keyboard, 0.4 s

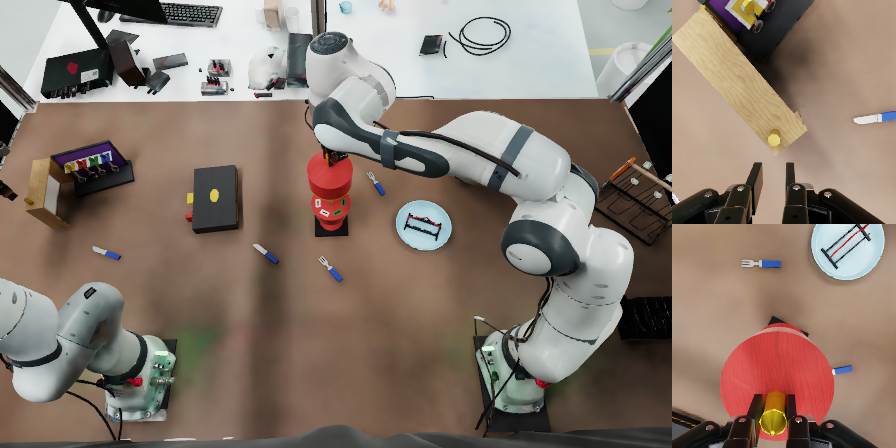R -16 836 593, 0 100 0, 50 0 -86, 23. L -941 972 567, 1 100 0, 88 -1 -48, 23. Camera 1208, 0 90 44, 100 0 0

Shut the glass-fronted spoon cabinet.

R> x23 L> d7 f52 w15 e2 z20
